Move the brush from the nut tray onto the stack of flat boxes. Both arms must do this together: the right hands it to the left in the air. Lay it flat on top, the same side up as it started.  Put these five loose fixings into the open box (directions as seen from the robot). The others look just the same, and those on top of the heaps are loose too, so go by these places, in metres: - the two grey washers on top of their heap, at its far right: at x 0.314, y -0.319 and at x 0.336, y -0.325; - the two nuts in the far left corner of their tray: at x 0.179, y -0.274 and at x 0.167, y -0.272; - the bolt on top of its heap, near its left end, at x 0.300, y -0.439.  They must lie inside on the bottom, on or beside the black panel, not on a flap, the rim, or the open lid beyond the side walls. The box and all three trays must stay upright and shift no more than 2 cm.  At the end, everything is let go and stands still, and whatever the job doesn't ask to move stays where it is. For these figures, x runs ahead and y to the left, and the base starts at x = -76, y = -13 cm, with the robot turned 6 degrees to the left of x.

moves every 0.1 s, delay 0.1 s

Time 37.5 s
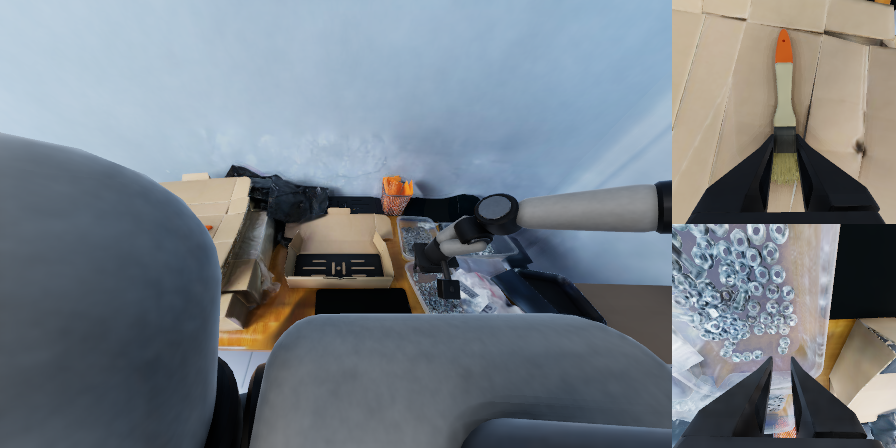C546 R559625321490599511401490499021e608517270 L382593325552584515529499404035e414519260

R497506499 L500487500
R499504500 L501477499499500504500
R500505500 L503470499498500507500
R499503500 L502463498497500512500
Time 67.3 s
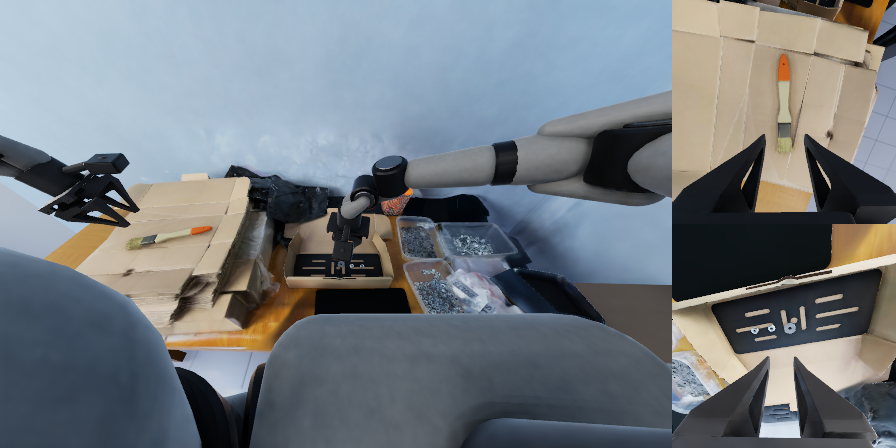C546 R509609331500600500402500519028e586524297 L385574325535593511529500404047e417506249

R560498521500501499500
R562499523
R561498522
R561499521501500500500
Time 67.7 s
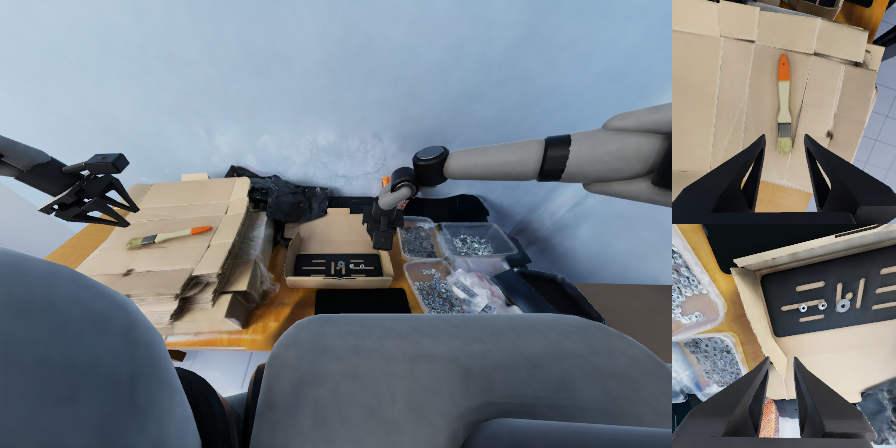C546 R532609338501600499402501519028e595520290 L385574325535593511529500404047e417506249

R561500520
R561502519
R560503517
R554508515499501500504
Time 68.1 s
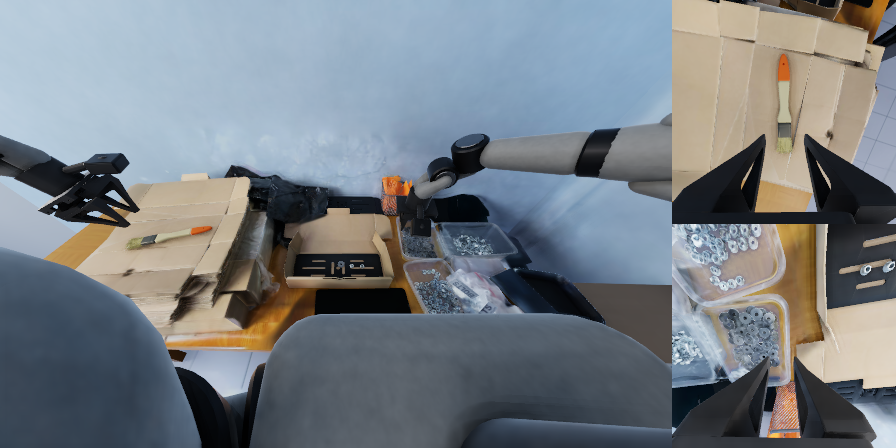C546 R556608347500600500402500518028e600520285 L385574325535593511529500404047e417506249

R548513513
R530527506
R516537501
R504534497
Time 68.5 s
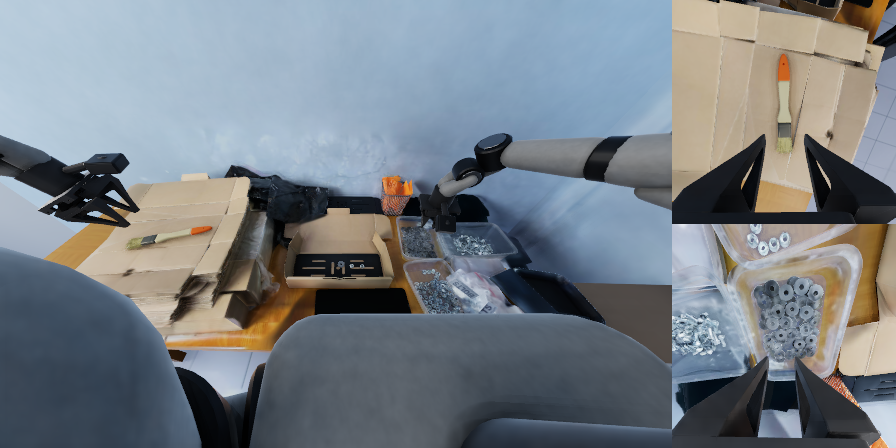C546 R573613353501600501402501519031e601524285 L385574325535593511529500404047e417506249

R498526497
R500512500
R500504501
hold
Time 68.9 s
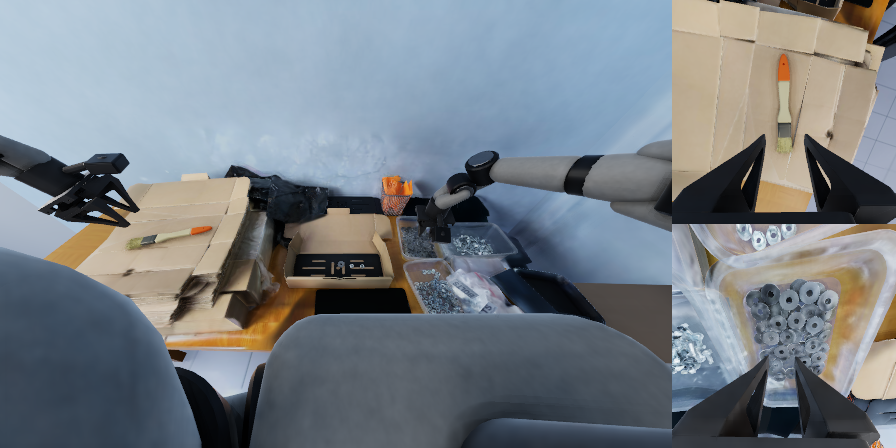C546 R572621352500600500402500518031e601528287 L385574325535593511529500404047e417506249

R501502500
hold
hold
hold
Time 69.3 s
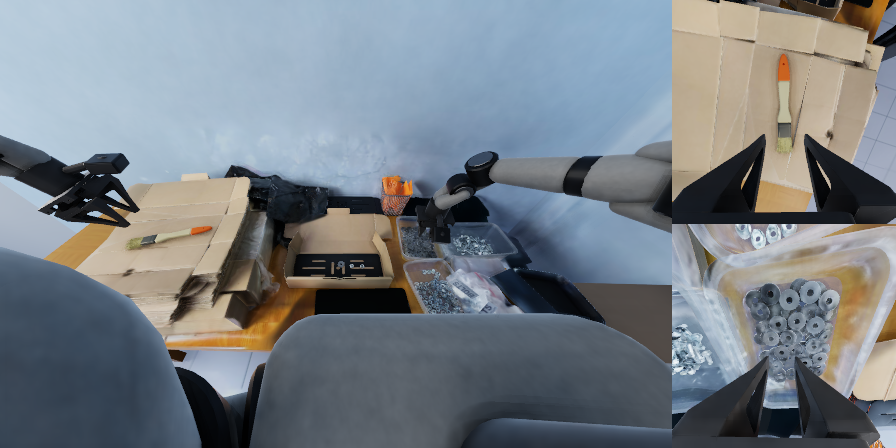C546 R573622352500600499402500518031e601529287 L385574325535593511529500404047e417506249

hold
R500505500
R500510500
R500511498
R499509498
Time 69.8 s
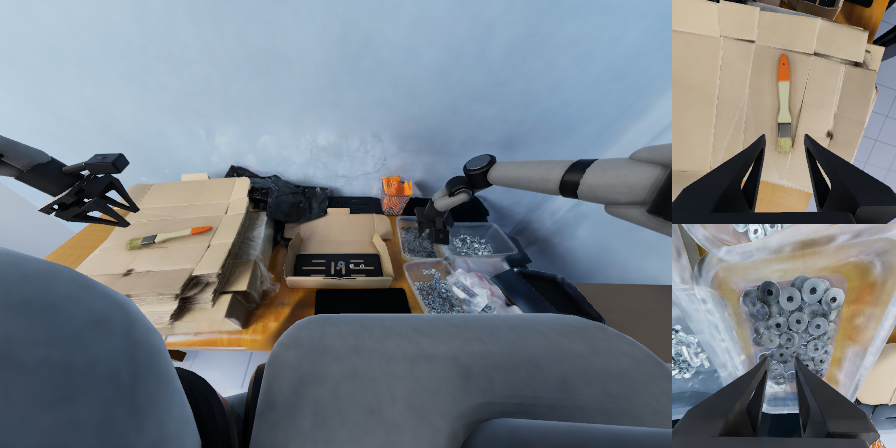C546 R573624352500600500402500519031e601530288 L385574325535593511529500404047e417506249

R500506500
R500505500
R500503500
hold
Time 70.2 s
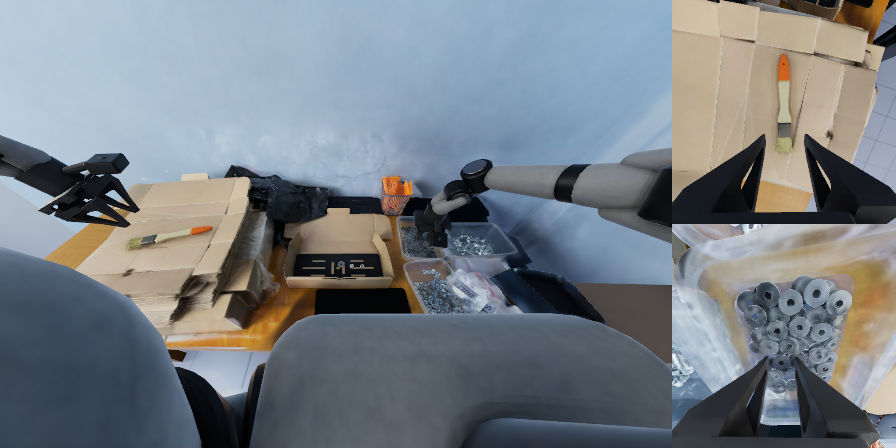C546 R573627352500600500402500519031e601532288 L385574325535593511529500404047e417506249

hold
hold
R500501499500499500481
R500501499500499500481
R501501498499500499489
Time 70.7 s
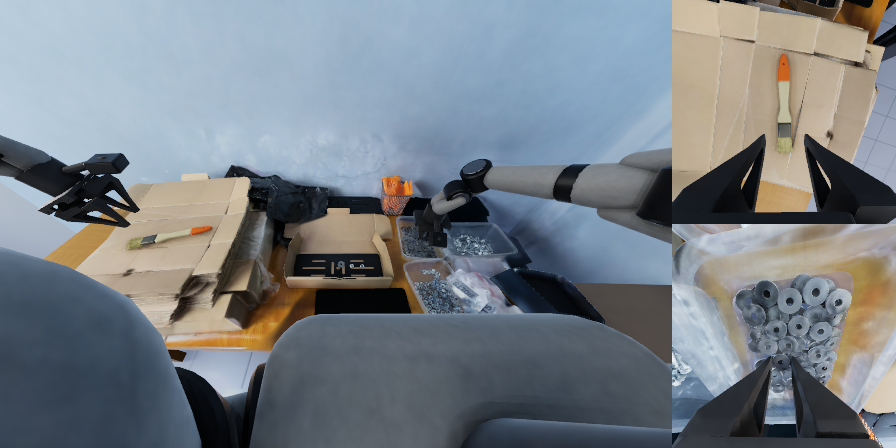C546 R573627353500600500402500518021e601532288 L385574325535593511529500404047e417506249

R500500498499500500494
R500500498500500500494
R500500499500500499494
R500500499500500499504
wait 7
R501497501
R500495503
R500491505502500499500
R501487508
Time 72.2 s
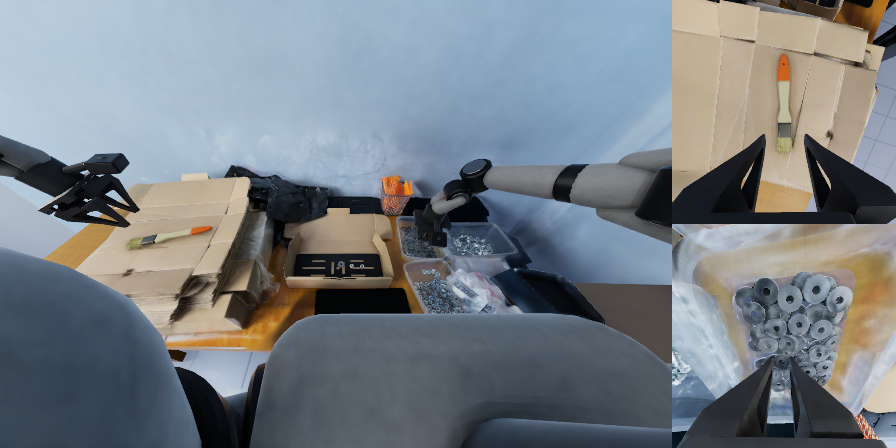C546 R573627353500600500402500519019e601532288 L385574325535593511529500404047e417506249

R501479508503500499500
R501472508503499499500
R497460504
R493454497
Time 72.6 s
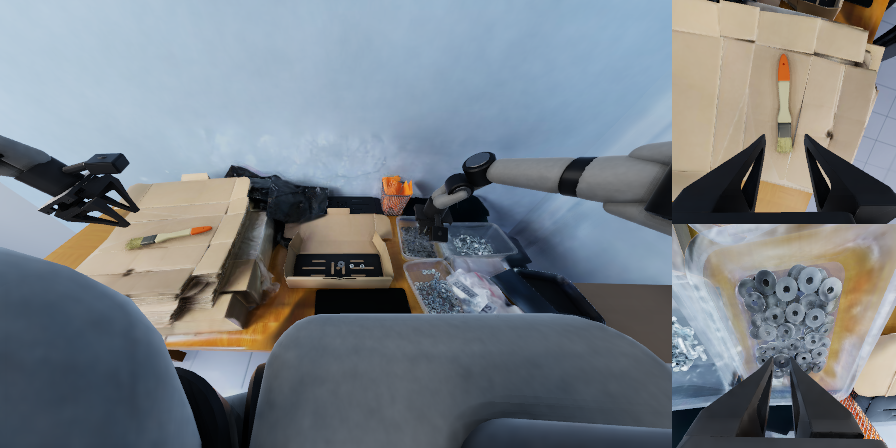C546 R572621355500600503402500519019e601529287 L385574325535593511529500404047e417506249

R474462491
R461475488
R447487483
R442492482499499500500
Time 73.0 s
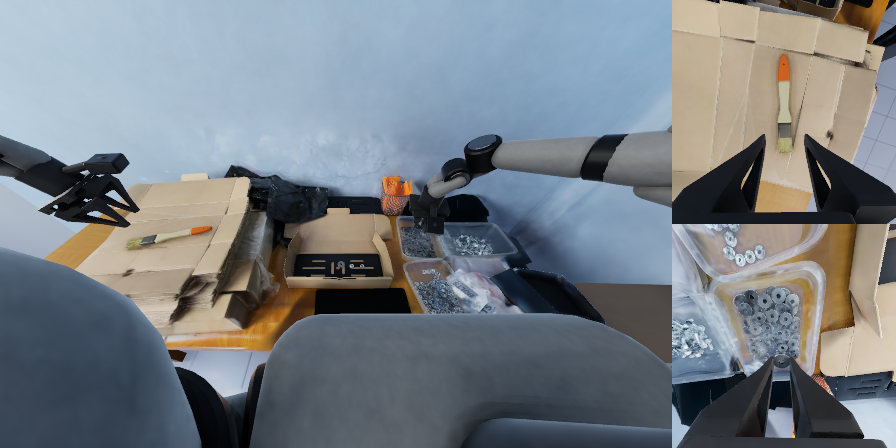C546 R561611351501600503402500520019e601521285 L385574325535593511529500404047e417506249

R439492483
R439492483
R438493481
R438493481500498499500
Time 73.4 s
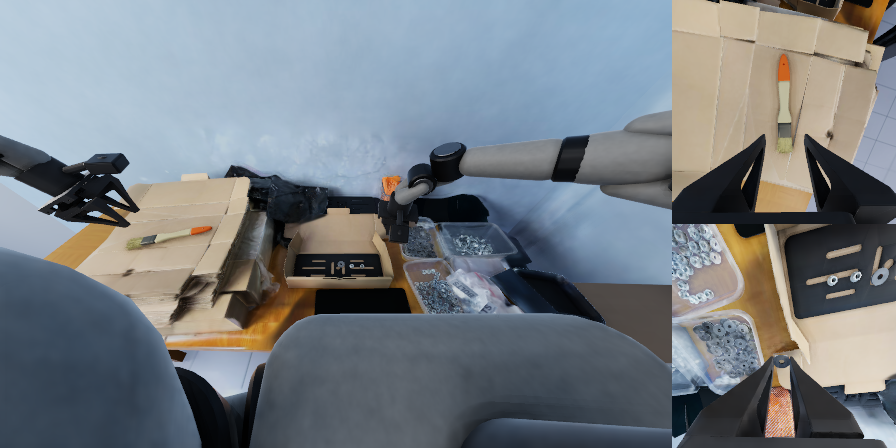C546 R537610343500600502402500520019e596521289 L385574325535593511529500404047e417506249

R438493481
R438494479499498500500
R439495479e473511521
R440496479
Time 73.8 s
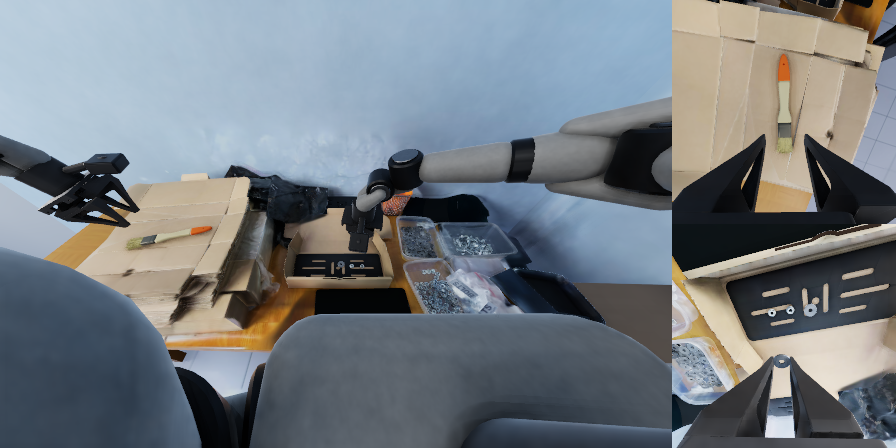C546 R513609336501600502402500520019e587524296 L385574325535593511529500404047e417506249

R448506481
R457515483
R478530490
R493539496499499499500
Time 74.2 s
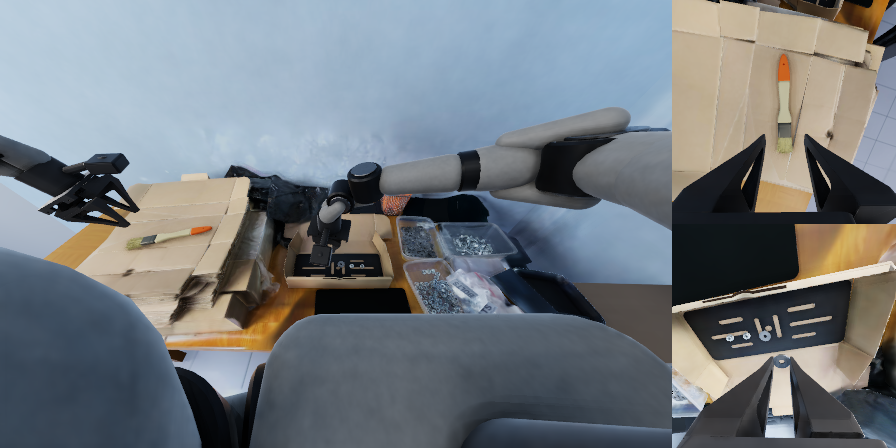C546 R494613329500600501402500518019e576530303 L385574325535593511529500404047e417506248

R500533500
R498521501
R496512501
R498509501
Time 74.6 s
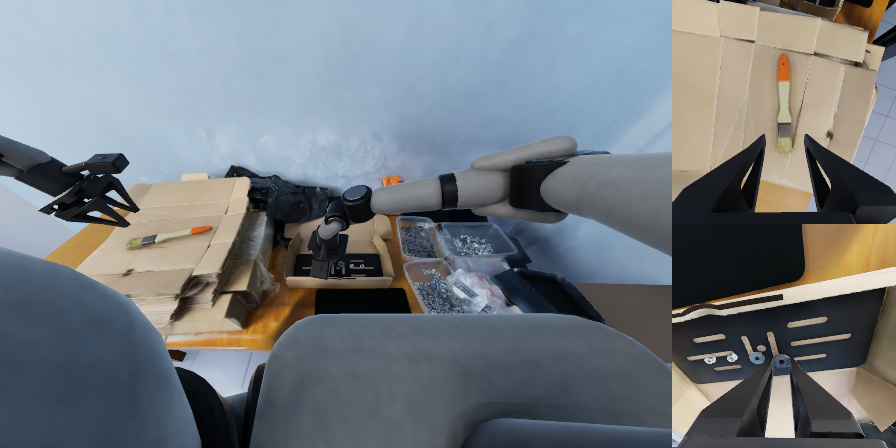C546 R494626329501600500402501518019e573538305 L385574325535593511529500404047e417506248

R500505500
hold
R498498501
R499498502
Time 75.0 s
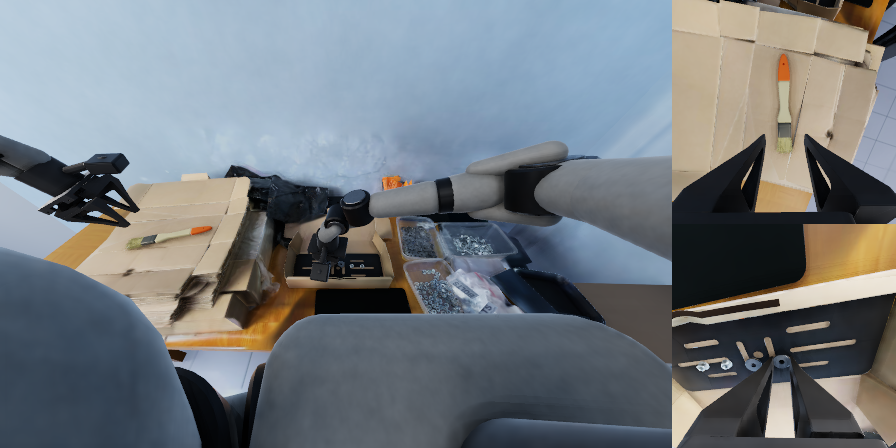C546 R493628329501600500402501518019e573539305 L385574325535593511529500404047e417506248

R499498502
R500498501
R500498501
R500498501
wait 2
R500499500500500500514
R500499500500500500510
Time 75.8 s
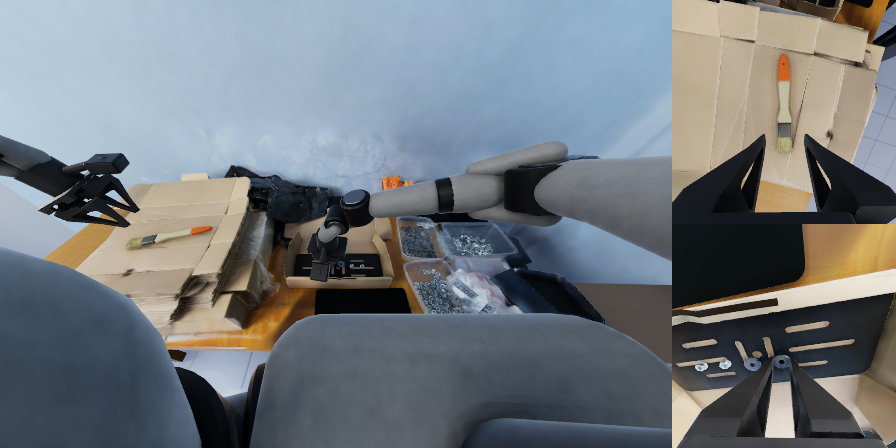C546 R493628329501600500402501518020e572539305 L385574325535593511529500404047e417506248

R500499500500500500506
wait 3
R500493500
R500486500
R500474500
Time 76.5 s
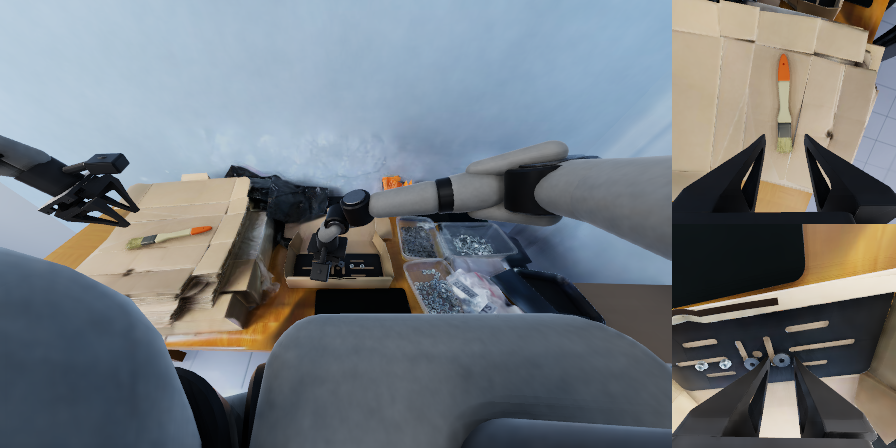C546 R493627329501600500402500518028e573538305 L385574325535593511529500404047e417506248

R501465500
R511460502500501499500
R520460503
R540473508500502498500
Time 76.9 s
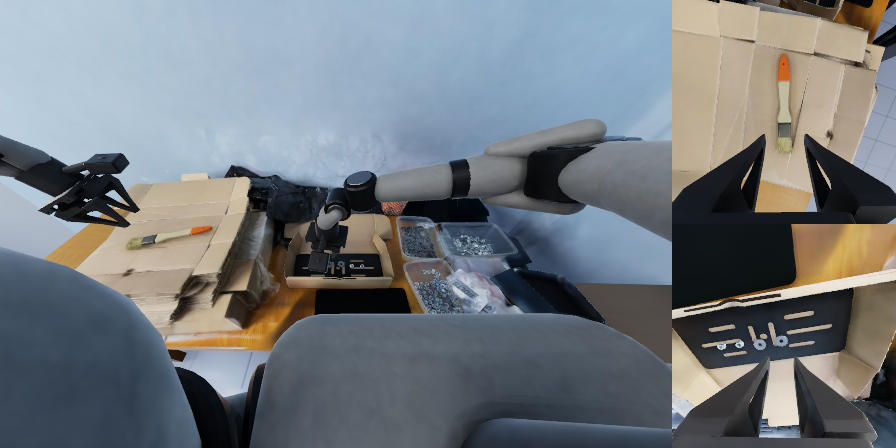C546 R494614329499600500402499518028e577531303 L385574325535593511529500404047e417506248

R554486510500502498500
R564496510499504498500
R564497509499503499500
R563496509500503500500
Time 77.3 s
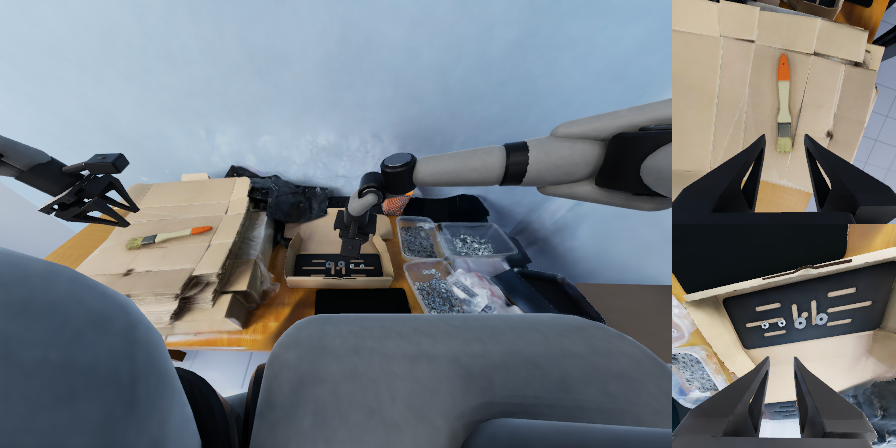C546 R514609333501600500402501520028e589524295 L385574325535593511529500404047e417506249

R563495510
R564496510
R564496511500503499500
R566496513501505499500
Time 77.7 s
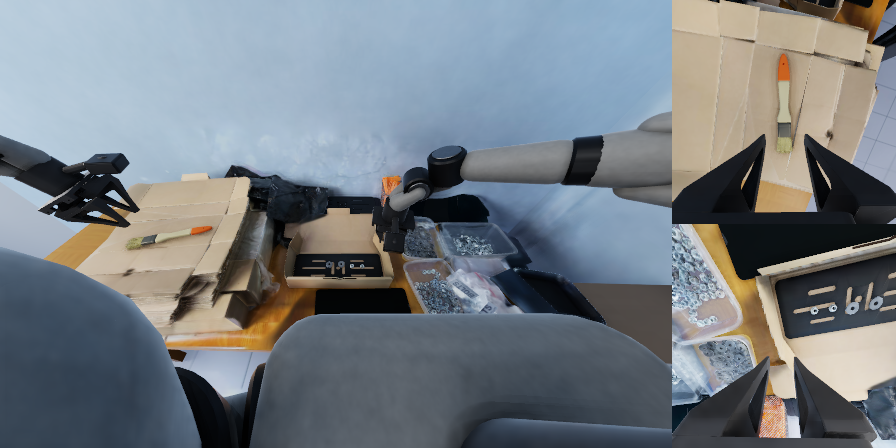C546 R538608335500600499402500520028e600519285 L385574325535593511529500404047e417506249

R564495512501504500500
R564495512501503500500
R564496511500503499500
R563498509500503499500
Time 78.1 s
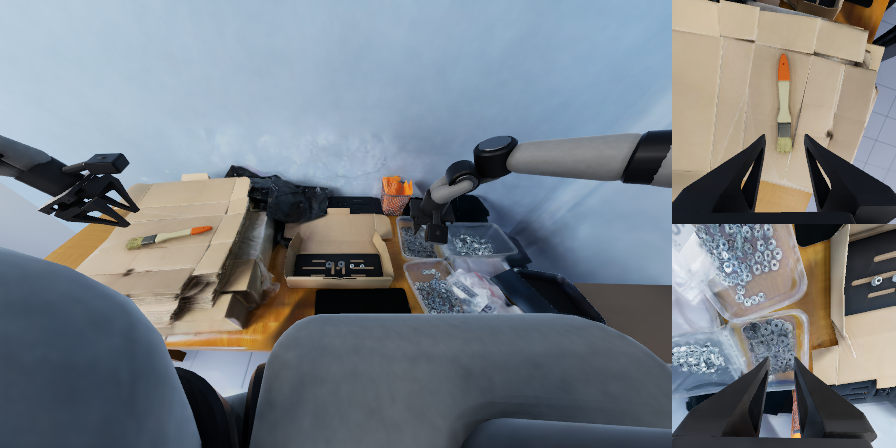C546 R563606340500600500403500524028e605517277 L385574325535593511529500404047e417506249

R562499508500503500500
R562499508499503500500
R562499508499503500500
R550510506
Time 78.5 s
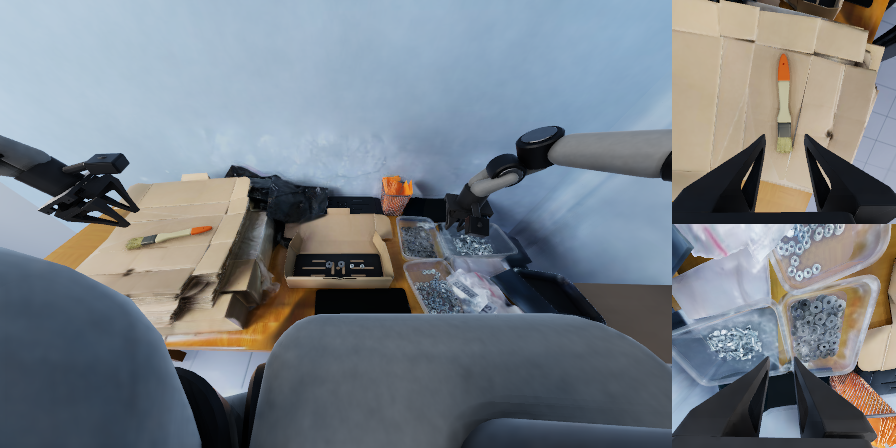C546 R588604344500600500403500526028e608518274 L385574325535593511529500404047e417506249

R540520504
R521534499
R507542498499501501500
R498535499
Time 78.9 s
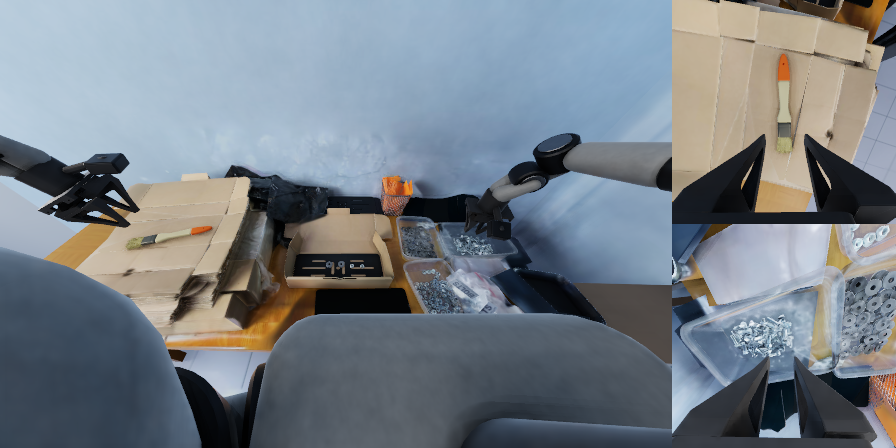C546 R603613346501600500404501528028e609523276 L385574325535593511529500404047e417506249

R497525499
R499511501
R501502503
hold
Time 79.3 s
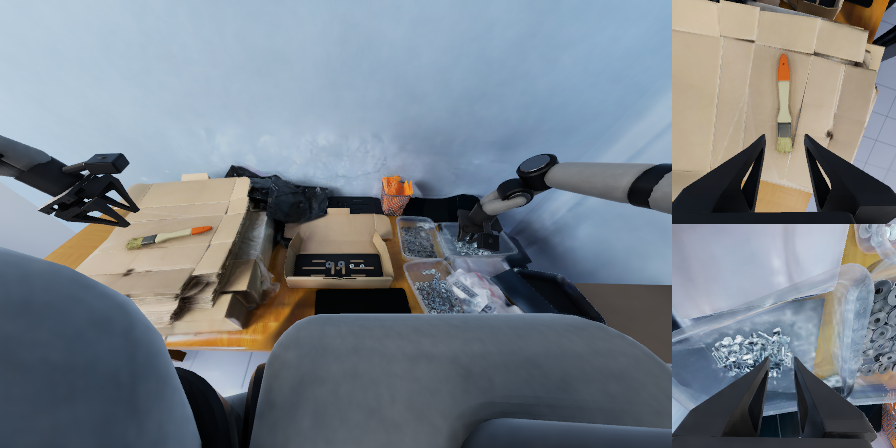C546 R602621345500600500404500528028e609527278 L385574325535593511529500404047e417506249

hold
hold
hold
R499506500
R499510499
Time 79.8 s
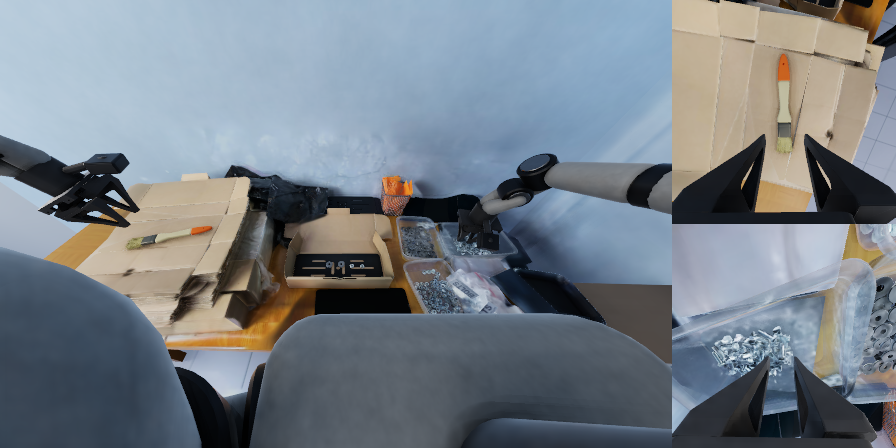C546 R602621346500600500404500528028e609528278 L385574325535593511529500404047e417506249

R499511499
R499509499
R499506500
R500505500
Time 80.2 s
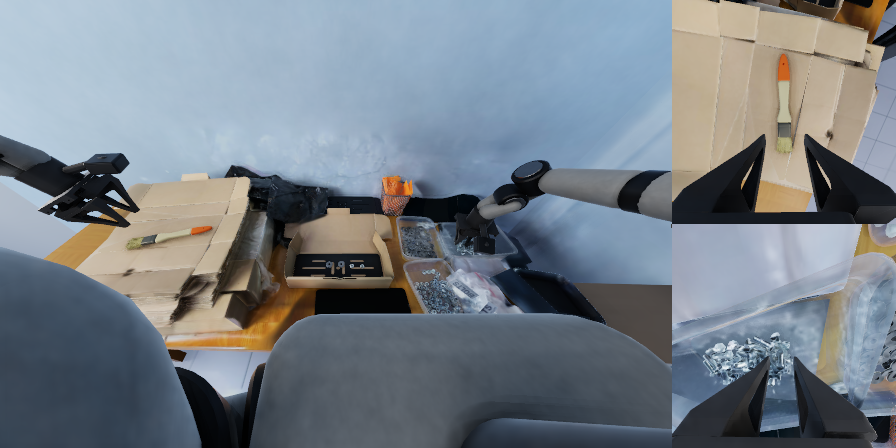C546 R602625345500600500404500528028e609530279 L385574325535593511529500404047e417506249

R501503501
hold
hold
hold
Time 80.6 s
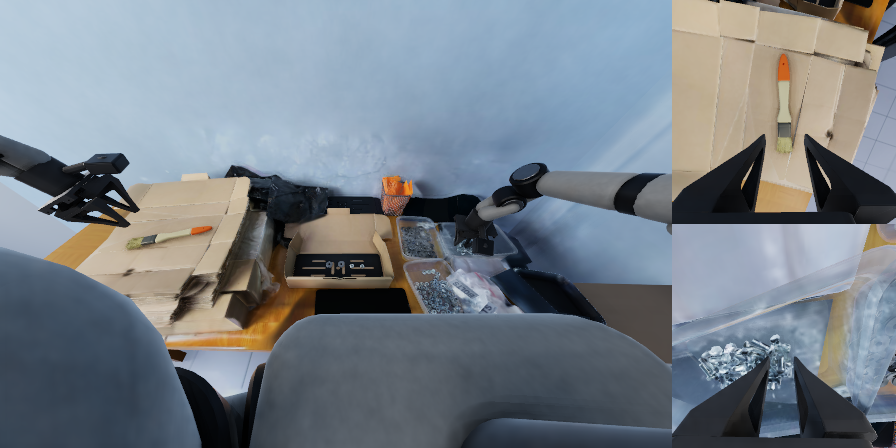C546 R602626345500600500404500528028e609530279 L385574325535593511529500404047e417506249

hold
R500499500500501500472
R500499500500501500472
R500499500499500499486
R500499500499500499493
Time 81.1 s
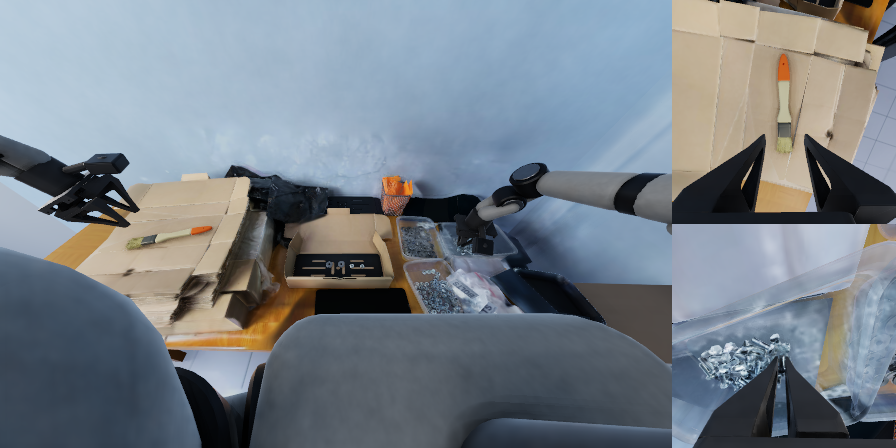C546 R602626346500600500404500528008e609530279 L385574325535593511529500404047e417506249

R500499499500500500493
R500499499500500500493
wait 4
R500496502
R501494503501500499493
R503490504502500499493
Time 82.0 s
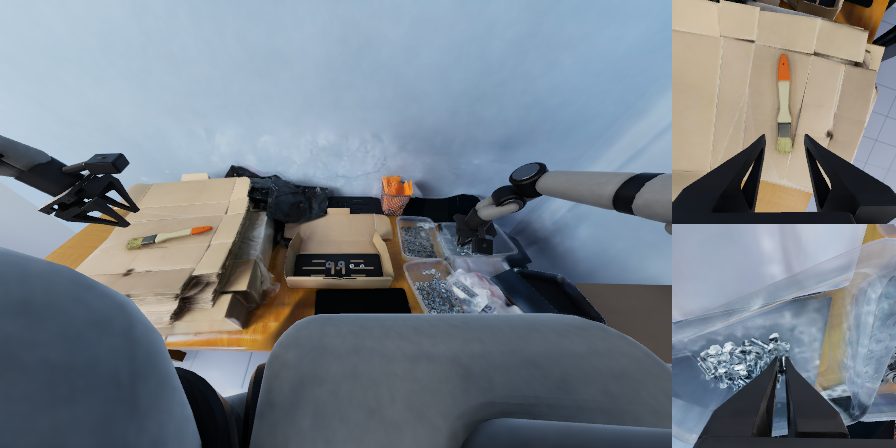C546 R602626346500600500404500529008e609530279 L385574325535593511529500404047e417506249

R505485508503500498493
R504476507
R502471504
R497460500
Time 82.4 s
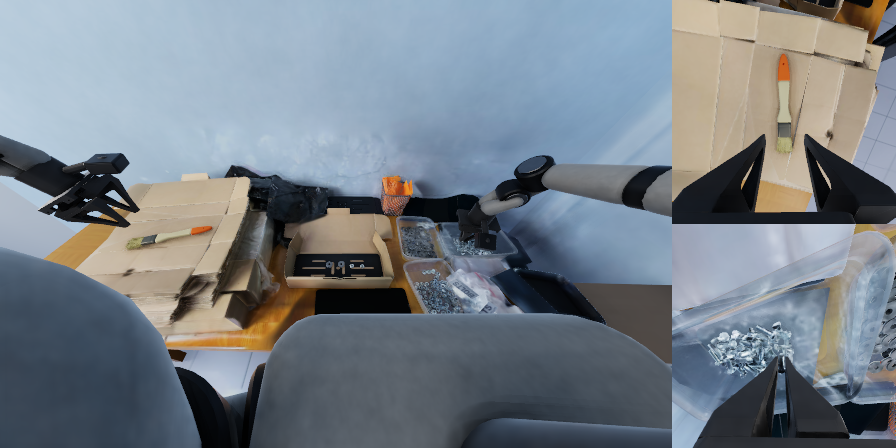C546 R603622347501600502404501529008e609528278 L385574325535593511529500404047e417506249

R493455497
R477464494501498500493
R464478492
R450492489500498499493
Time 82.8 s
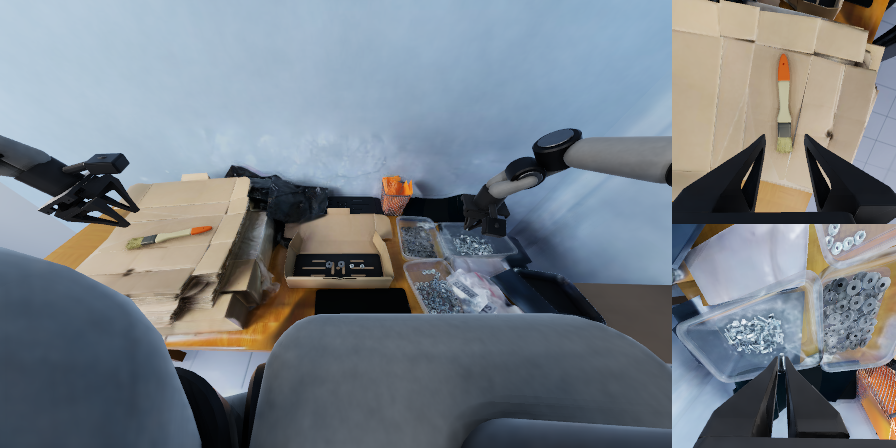C546 R596607346501600503404500528008e609519274 L385574325535593511529500404047e417506249

R444498488
R441498490500498500493
R440498491500497500493
R440500489499497500493
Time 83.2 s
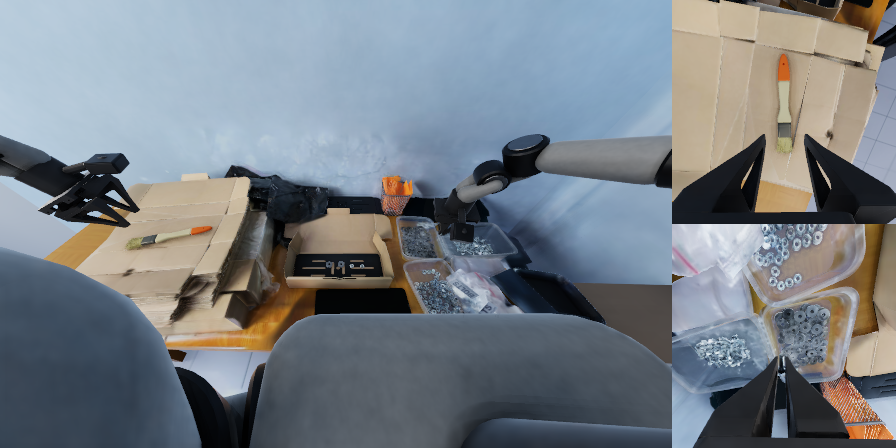C546 R574607341501600502404501527008e608517274 L385574325535593511529500404047e417506249

R439500488499497500493
R439500489500497500493
R439500489500497500493
R439501488499497500493
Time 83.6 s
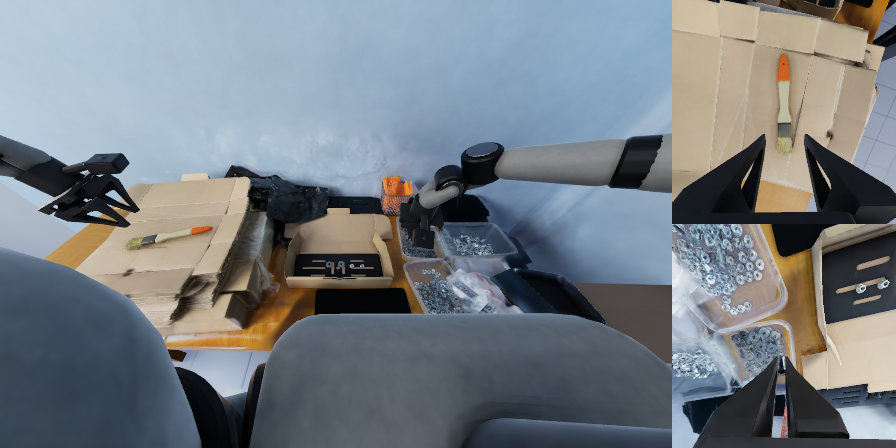C546 R550608337501600501403501525008e604518279 L385574325535593511529500404047e417506249

R440501487499497500493
R451512489
R461523490e486523521
R480535493e492527516
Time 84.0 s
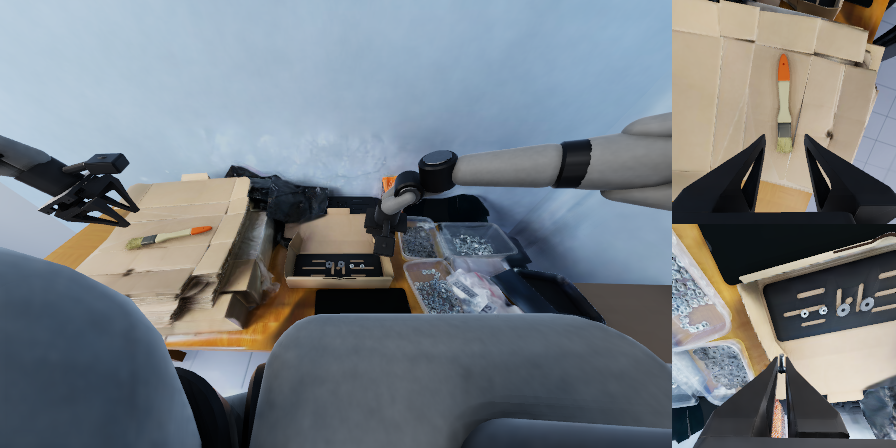C546 R529610333500600501403500523008e597522288 L385574325535593511529500404047e417506249

R492541494498498500493
R499533498
R499524500
R497515500
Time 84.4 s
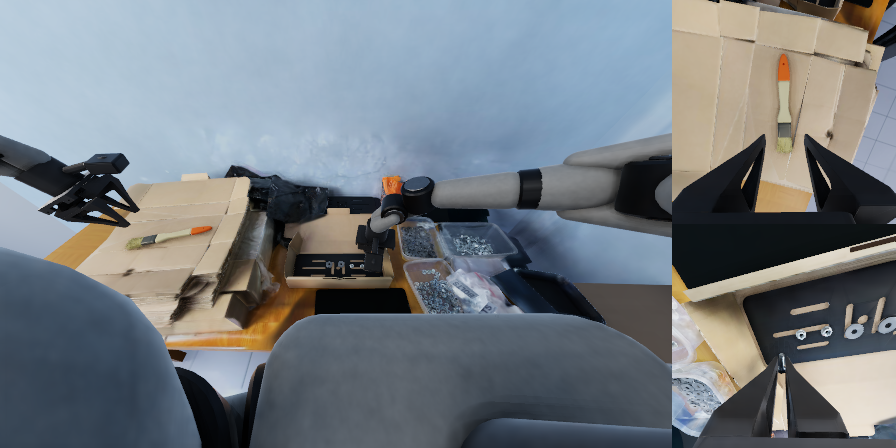C546 R526623331502600499402502521008e595531292 L385574325535593511529500404047e417506249

R498513501
R499508501
R499504501
hold
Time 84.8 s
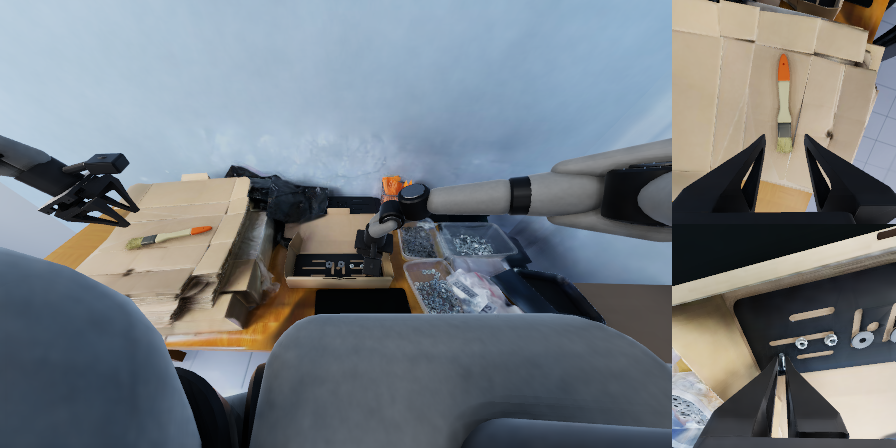C546 R525627331501600499402502521008e594533293 L385574325535593511529500404047e417506249

hold
hold
R499501501501500501514
R500501500501500501511
R500500499500500500508
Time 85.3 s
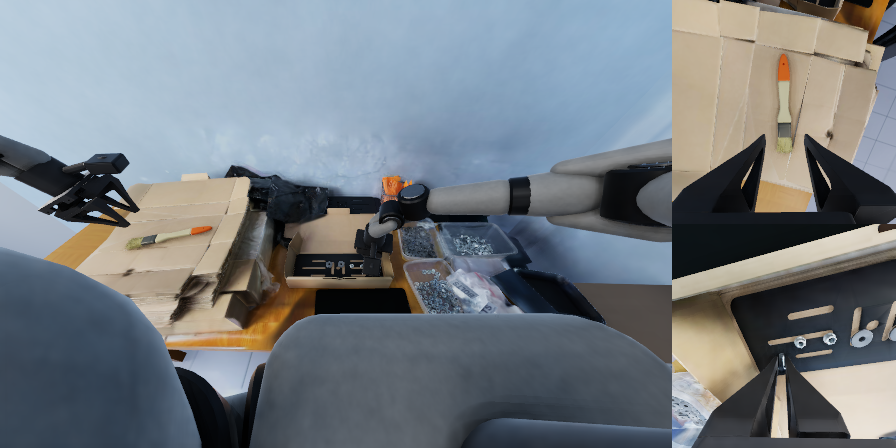C546 R525627332501600500402501521013e594533293 L385574325535593511529500404047e417506249

hold
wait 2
R501493500
R500486500
R498474498500500500510
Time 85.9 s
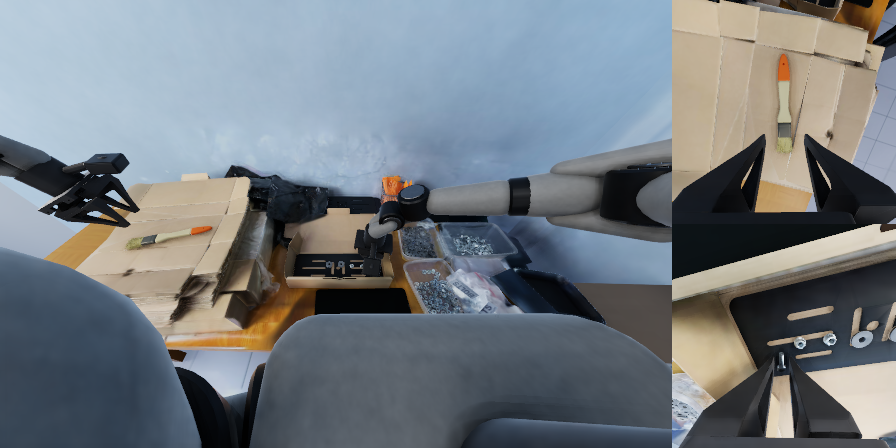C546 R525627331500600499402501521018e594533293 L385574325535593511529500404047e417506249

R497464499501499500510
R496456500502499500519
R496454498501500499514
R497463498501500499513
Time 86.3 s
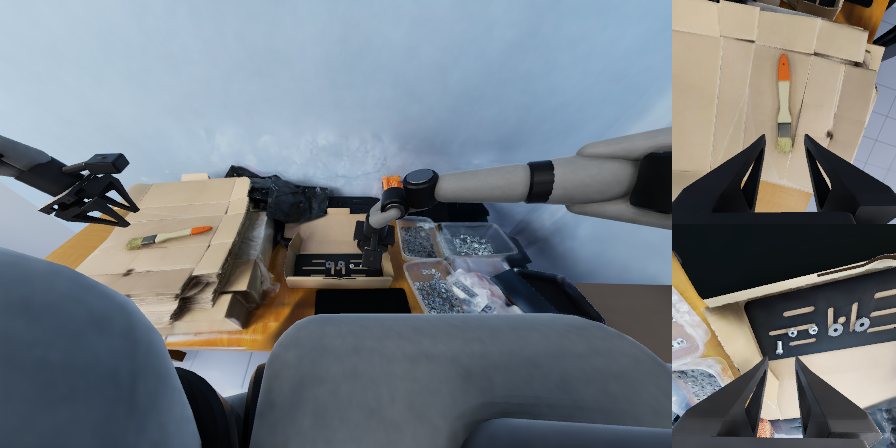C546 R523615330500600499402500521035e596527291 L385574325535593511529500404047e417506249

R498472500501500499506
R501486500
R501493500
R501496501
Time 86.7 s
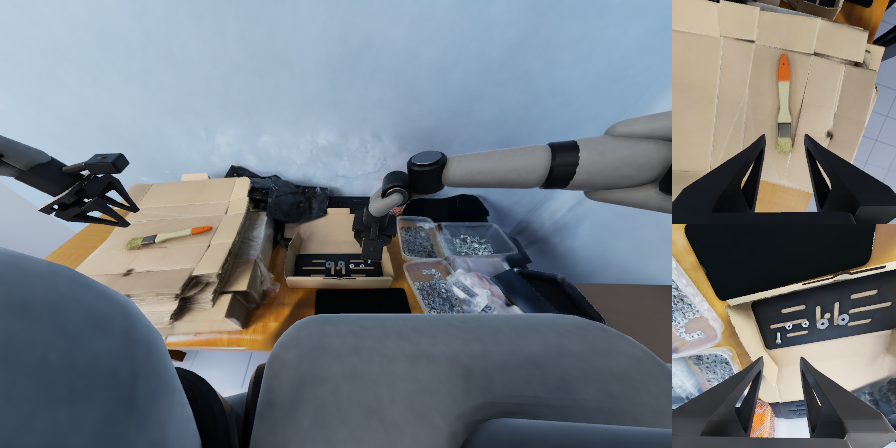C546 R522607329500600499402500521043e596522289 L385574325535593511529500404047e417506249

R501496501
R501496500
R501496500
R500497501
R500498501
hold
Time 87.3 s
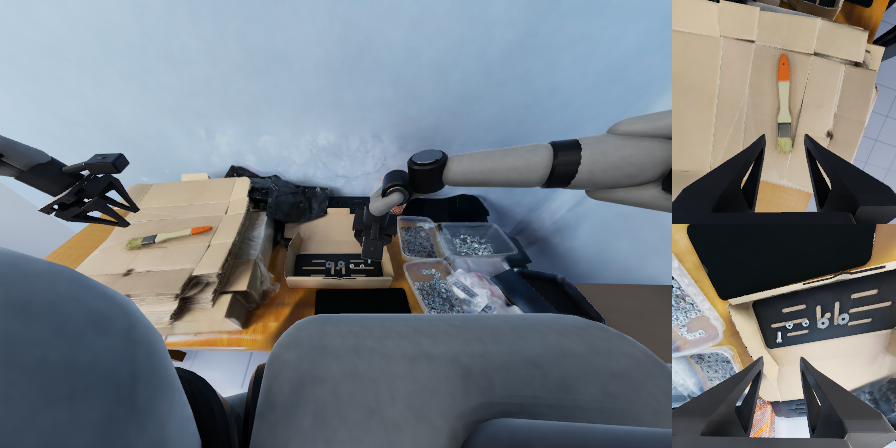C546 R522606329500600499402501521043e596522289 L385574325535593511529500404047e417506249

hold
hold
hold
hold
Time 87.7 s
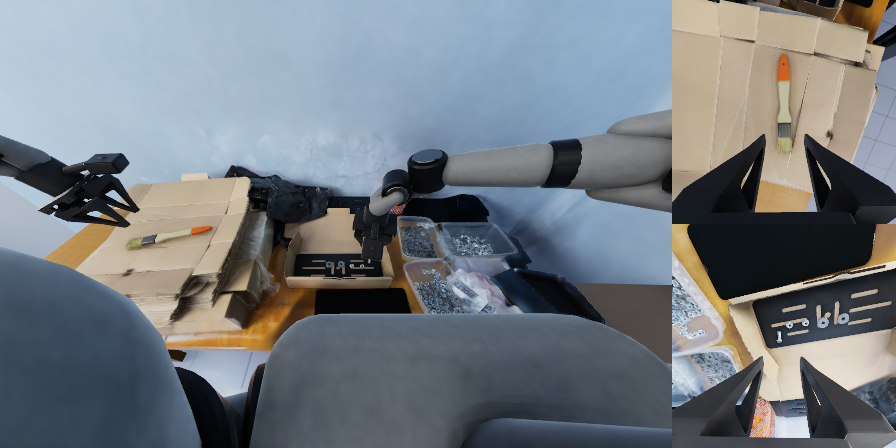C546 R522606329501600500402501521043e596521289 L385574325535593511529500404047e417506249

hold
hold
hold
hold
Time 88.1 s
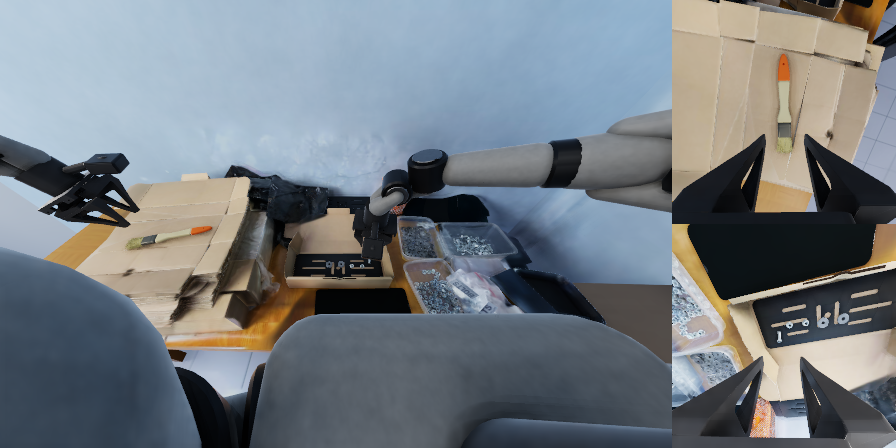C546 R522606329501600500402501521043e596521289 L385574325535593511529500404047e417506249

hold
hold
hold
hold
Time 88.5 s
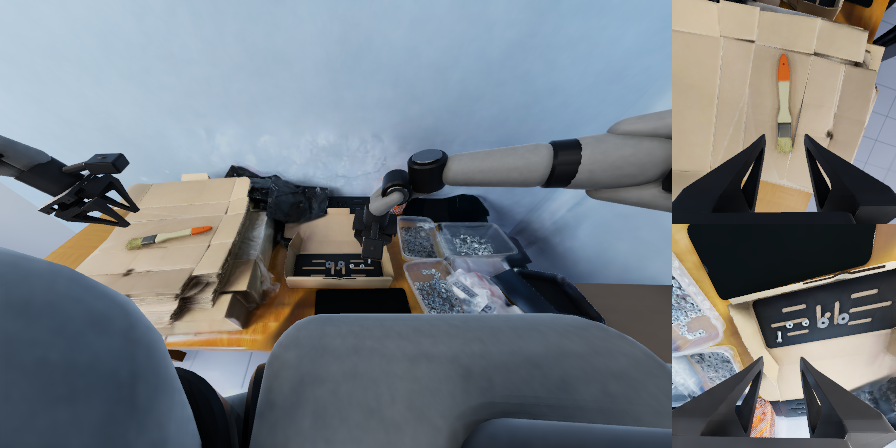C546 R522606329501600500402501521043e596521289 L385574325535593511529500404047e417506249

done
